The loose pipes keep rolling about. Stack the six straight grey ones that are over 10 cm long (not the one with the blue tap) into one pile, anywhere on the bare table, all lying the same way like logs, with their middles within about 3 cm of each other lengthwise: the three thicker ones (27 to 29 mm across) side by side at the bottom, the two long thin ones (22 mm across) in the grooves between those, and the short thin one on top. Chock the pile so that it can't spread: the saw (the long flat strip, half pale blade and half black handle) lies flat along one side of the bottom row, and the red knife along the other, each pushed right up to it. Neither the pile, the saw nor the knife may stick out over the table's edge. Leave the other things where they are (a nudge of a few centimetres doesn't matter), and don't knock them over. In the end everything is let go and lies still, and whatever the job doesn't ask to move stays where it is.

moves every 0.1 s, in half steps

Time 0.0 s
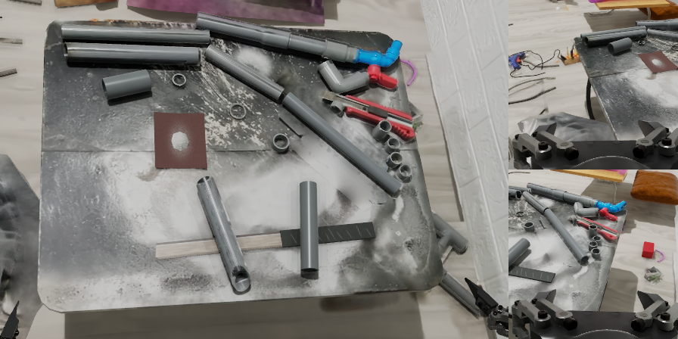C565 R628688302471559575593500536097e632650157 L463689287513559580599499485097e492652146

L510502511494500501500
L521504520490502501500
L552504549480504502489e234372507
L571512568469504504489e101292582
L612540567450502504481e071288709
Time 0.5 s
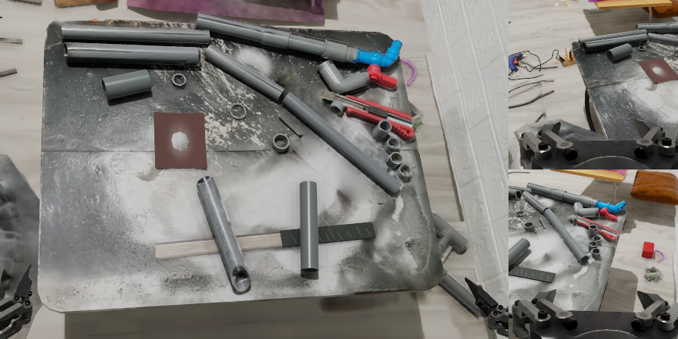C565 R628688302471559575593500536097e632650157 L468685298513562577599498485085e465645151

L647562567436500505487e105300855
L668580552425492507482e220426905
L657598527414484517488e339512930
L639610497408476527483e452576911
L631608482409472533488e507554918
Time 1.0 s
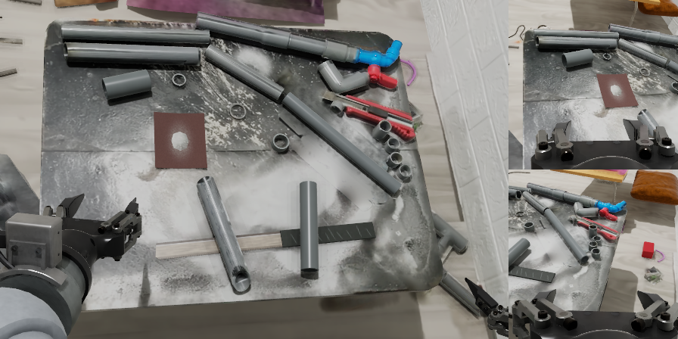C565 R628688302471559575593500536097e632650157 L500688316520573565597478495060e432645197

L652592474418470534484e524472948
L669574466428468533489e547378971
L654568452437462534487e579326946
L627566443446454537492e617294907
L571558450458456542493e618302822
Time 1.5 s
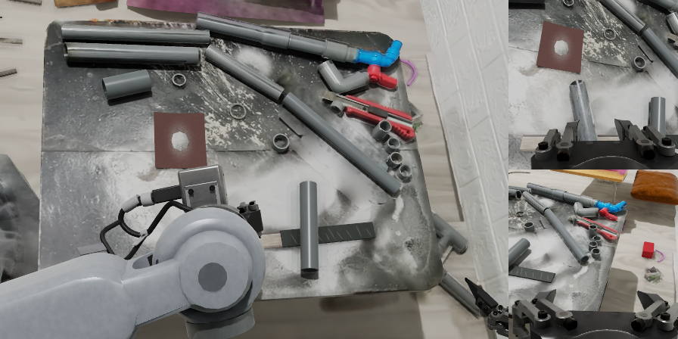C565 R628688302471559575593500536097e632650157 L538697314516590541594474520041e440642255

L520546463474462542500e609328730
L482524491492476532500e570384623
L483508508502494513500
L493504503
hold
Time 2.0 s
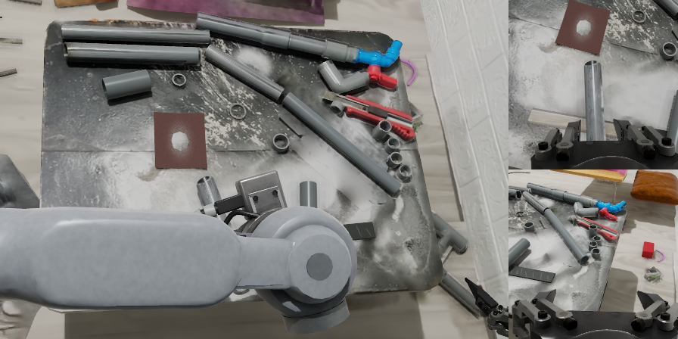C565 R628688302471559575593500536097e632650157 L538701311496594535593491535039e452622281

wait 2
L500510504
L499518506
L495540511e504484509
L494556517e507482511
L489556521
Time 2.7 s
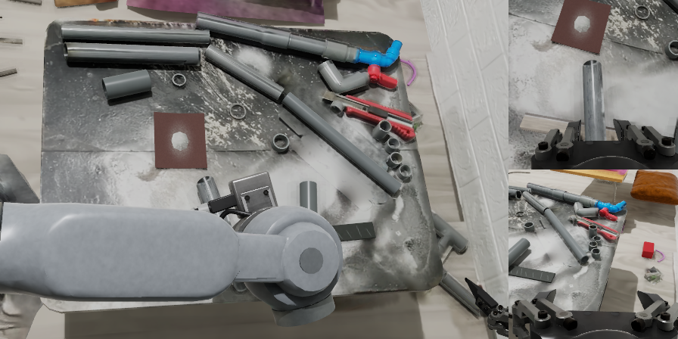C565 R628688302471559575593500536097e632650157 L538709315496593536593491535039e452621282

L493550519
L496534510497500501494
L497522505497500501494e510480514
L501512503500500500488e512468519
L498504503502500501488
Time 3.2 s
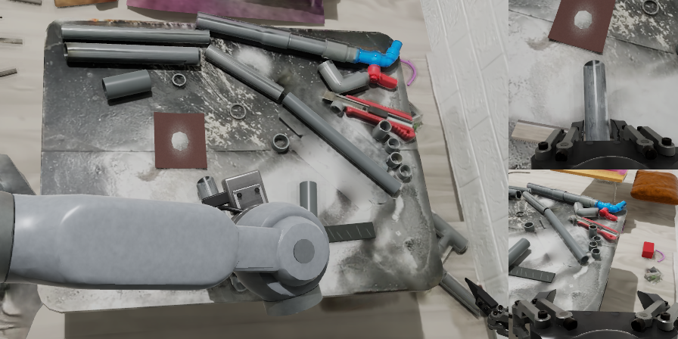C565 R628688302471559575593500536097e632650157 L537715317496594535593491535029e454619283

L498502499499500502488
L501500498499500502488
L499500497500500500494
L498500499500500500494
L500500500500500500494
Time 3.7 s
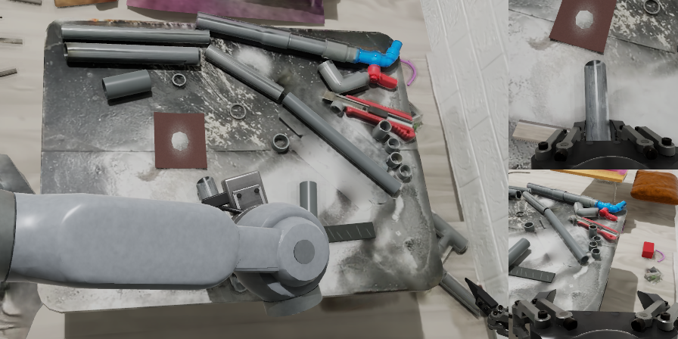C565 R628688302471559575593500536097e632650157 L537715317496594535593491535027e454618284

L501500498500500500504
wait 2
L500486500
L500472500500502500500
L507458504500522500500
L510454504501538503500e481442500
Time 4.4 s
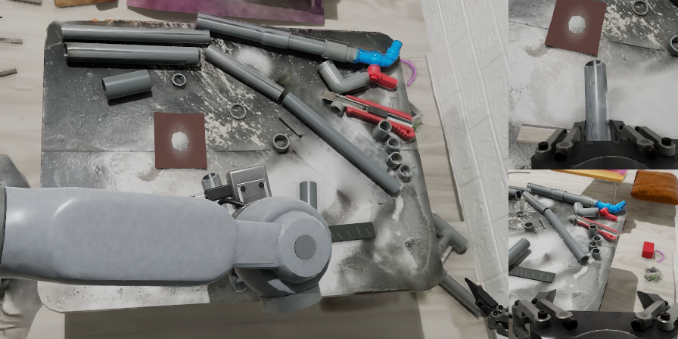C565 R628688302471559575593500536097e632650157 L537710317498594535597493525027e452615283

L511470505502546501500e479446496
L509492501502552501500
L504502498501552503500
L507500500502552504500
L509500501503550502500
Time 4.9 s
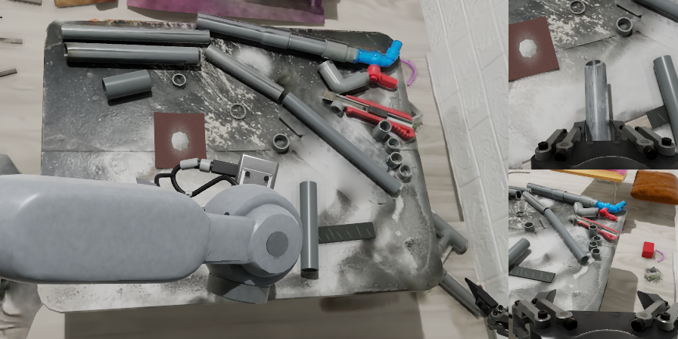C565 R628688302471559575593500536097e632650157 L540708318513593534597494478027e447605281

L507500500501550503500e477492484
L506500501501550503500e481490486
L508500505502550501500
L505500503503552502500
L505500503503550502500
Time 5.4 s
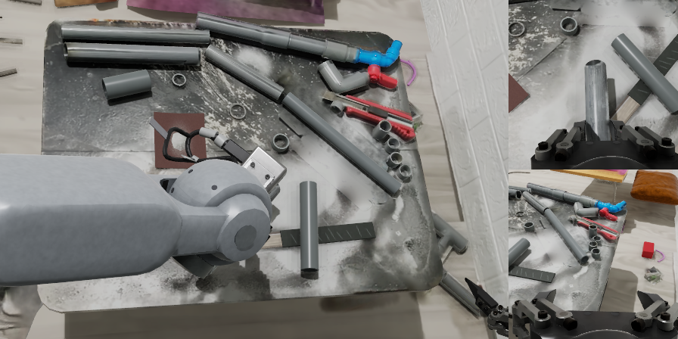C565 R628688302471559575593500536097e632650157 L543708318526593526575497434027e444600279

L505502503502548501500e507454507
L504502505502550501500e516444512
L501502506503552502500
L502502504503550502500
L502502504503546502500
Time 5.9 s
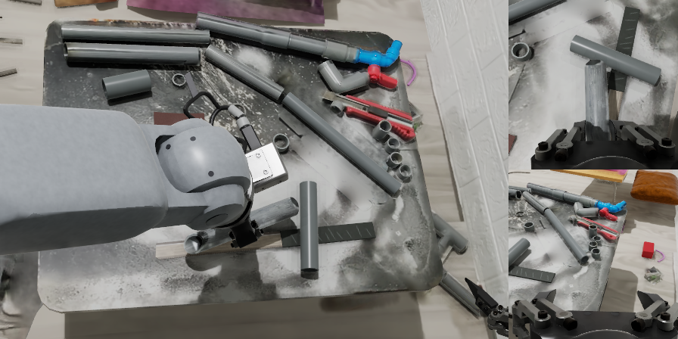C565 R628688302471559575593500536097e632650157 L546708318535593513537499407027e447591281

L503500507502544501500e542442524
L501502506502532501500e545440523
L494500510503520502500
L494502501501510503500
Le508490503
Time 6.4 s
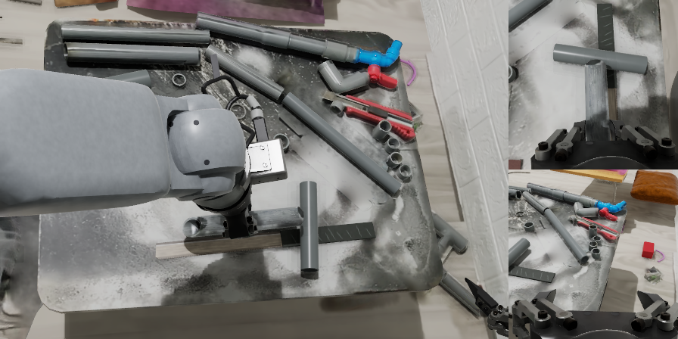C565 R628688302471559575593500536097e632650157 L547708318537593506516500401027e453582284

hold
hold
hold
hold
L501508503
L501516503
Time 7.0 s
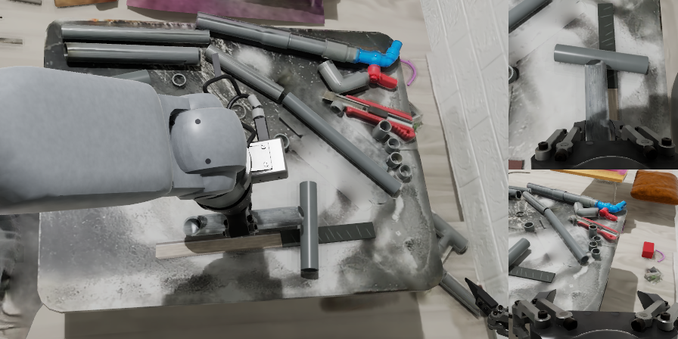C565 R628688302471559575593500536097e632650157 L547709319537593507516500401027e455582285

L498532499
L497542501e523506516
L498536499e525498516
L494522501
L498508503500500500514
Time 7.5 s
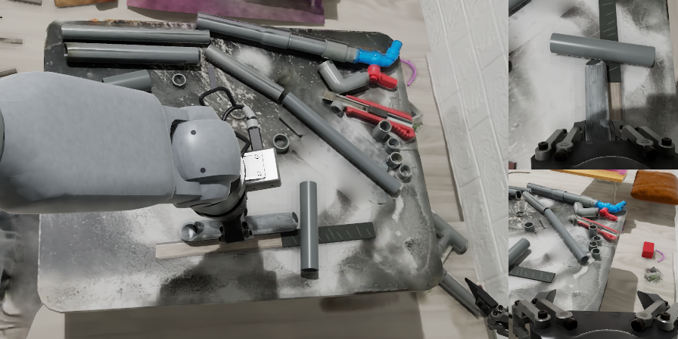C565 R628688302471559575593500536097e632650157 L547716319537593506516500401028e458583288

L500506500500500500505
L499504497e510490504
L499504497e510490504
hold
hold
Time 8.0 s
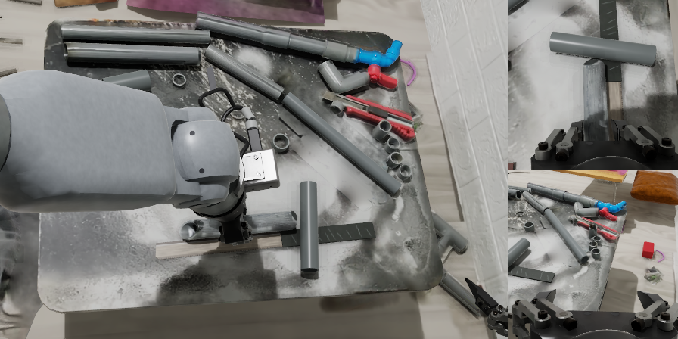C565 R628688302471559575593500536097e632650157 L547716319537593506516500401032e459582288

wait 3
L500486500
L500474500
L503444499500496500500
L507422497498492499500
L522438499499474497500
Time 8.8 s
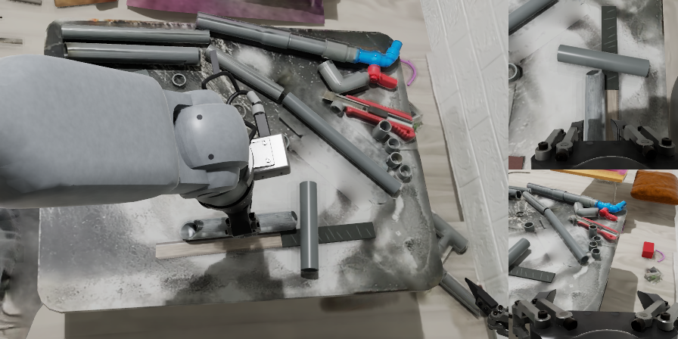C565 R628688302471559575593500536097e632650157 L547705320536593509523500403032e457576286

L528468496498456499500e507484500
L533488485496452500500e523492512
L532494489497454501500
L534496491496452500500
L535498489497452498500
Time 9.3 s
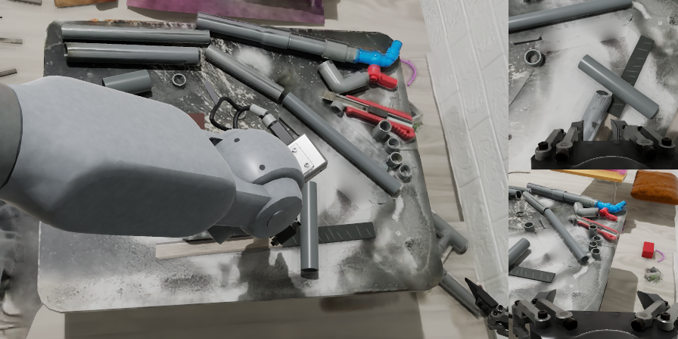C565 R628688302471559575593500536097e632650157 L554702318529593521565497424032e461577288

L536496492497452498500e536514522
L535498489497454498500e537520523
L536496494499452497500
L534498491497452498500
L536496492495452497500
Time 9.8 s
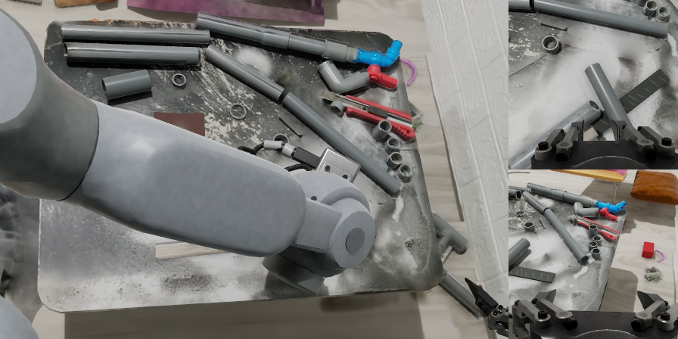C565 R628688302471559575593500536097e632650157 L561702316518594530592495461032e470584294

L535496496498450496500e522578518
L533496497499454497504e515596514
L534500491497456493500
L527496498499470494500
L516498501499482497500e509552501
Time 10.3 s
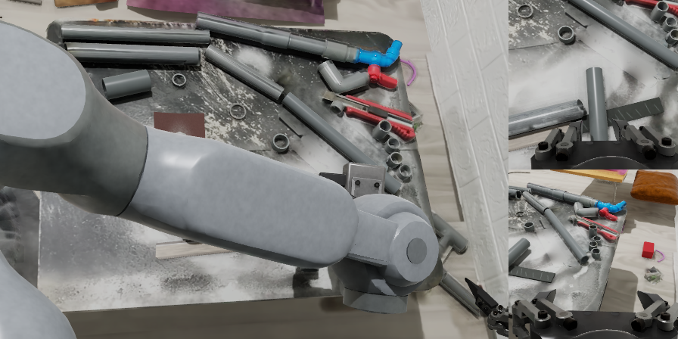C565 R628688302471559575593500536097e632650157 L568701315509594534600492495035e477598297

L506500501500490500500e498546499
L505502496
L503498502
hold
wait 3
L501508491
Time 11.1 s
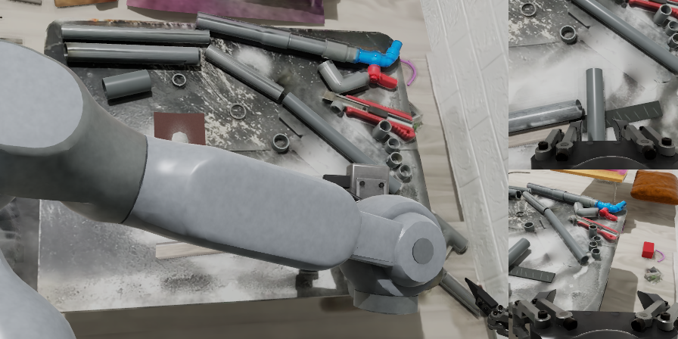C565 R628688302471559575593500536097e632650157 L569701315508594534600492498035e477604297

L503516480
L502536482
L503552495e501554494
L500556507e498558492
L500550512
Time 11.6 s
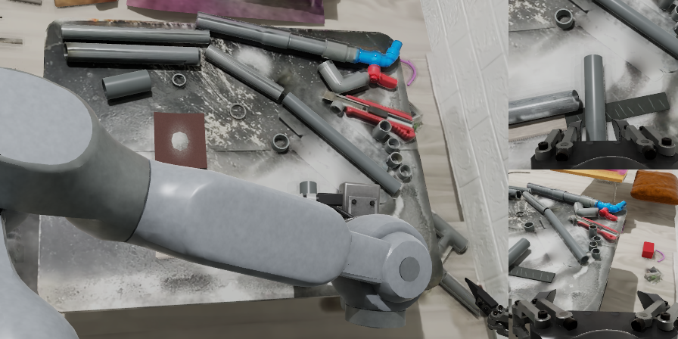C565 R628688302471559575593500536097e632650157 L570711314508594534600492498035e478613296

L500534514500498500494
L499528509500498500494
L501516503500500500488
L497508501500500500488
L500502500500500500488e497510498
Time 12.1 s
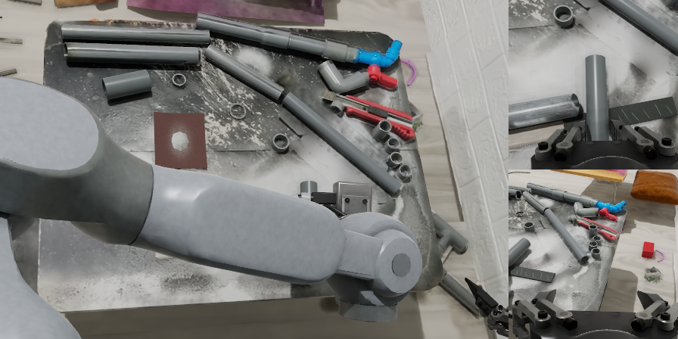C565 R628688302471559575593500536097e632650157 L570715316508593535600491499026e479615296

L498502499500500500488e497510498
L499502497497500501494
L498502499497500501494
L498502499500500500494
L498502499500500500504
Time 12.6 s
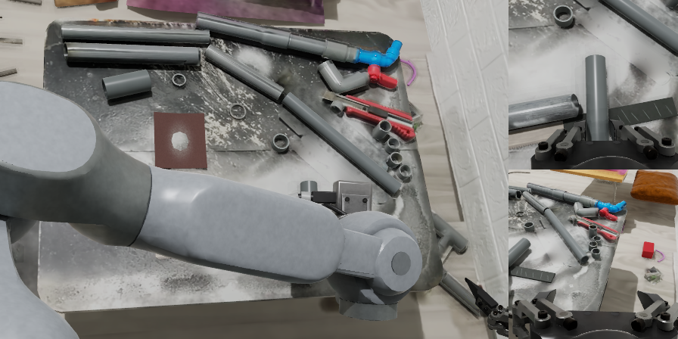C565 R628688302471559575593500536097e632650157 L570715316508594534600491499026e478616295

hold
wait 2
L498486499
L498472499
L490448508502518501500
L482434514503536502500
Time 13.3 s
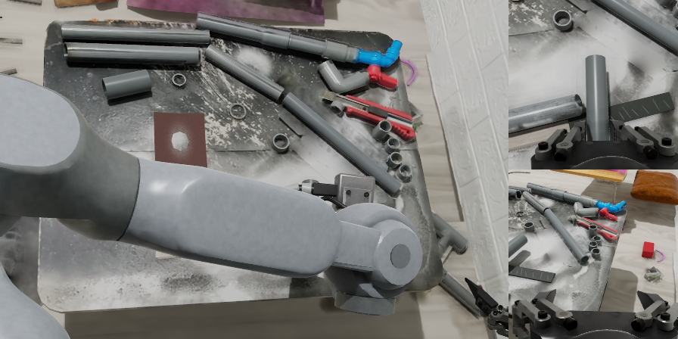C565 R628688302471559575593500536097e632650157 L568710316510594532599493490026e474612295

L470454519504546500500
L466480517504552500500e429474475
L456496518502552504500e429482470
L462496516501552503500
L460494520503552502500
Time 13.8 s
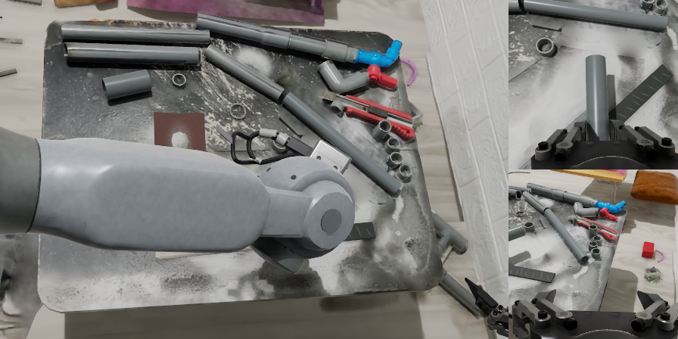C565 R628688302471559575593500536097e632650157 L559706320523594525583494445026e458603289

L456496522505552503500
L457496520505552503500e468446480
L457496520503552502500e478434486
L453498523505552503500
L450500523505552503500
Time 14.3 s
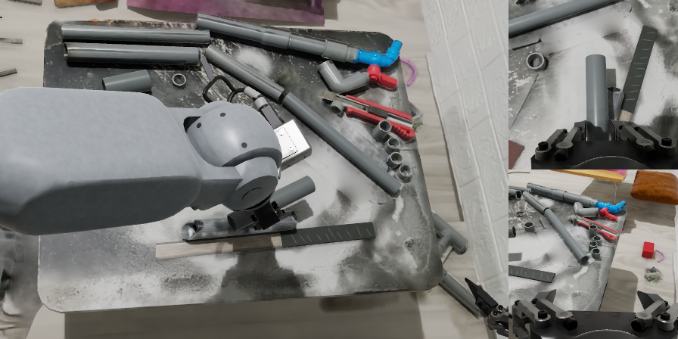C565 R628688302471559575593500536097e632650157 L549706323532594514546497411026e451592284

L454504521504550500500e507440497
L458504526504546500500e518436504
L464510520505532503500
L478512517503520502500
L494508506502510501500e518480509
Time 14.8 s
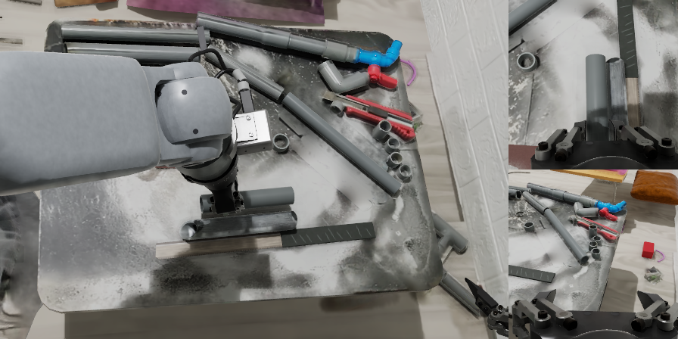C565 R628688302471559575593500536097e632650157 L542709326535594505517499401026e453583284

L499498509e515482507
L501494506
L501496503
L502496504
L502496504
L502496504
